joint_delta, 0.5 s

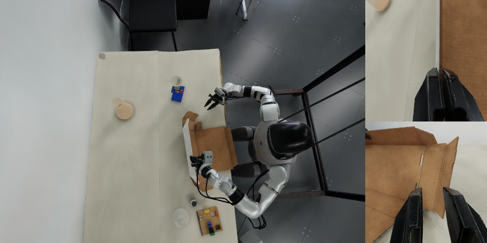R joints 11 -43 -12 10 55 -13 61, 248 -248 101, 82 58 3, 58 -81 -13, 19. L joints -71 58 -59 -10 -26 23 -26, 363 20 140, 47 -65 -60, -80 -4 -60, 2. Camera 417 89 1143, -2 -25 -97, -100 10 0

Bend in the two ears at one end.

R724422407109482636193481 L618530443379711452751498
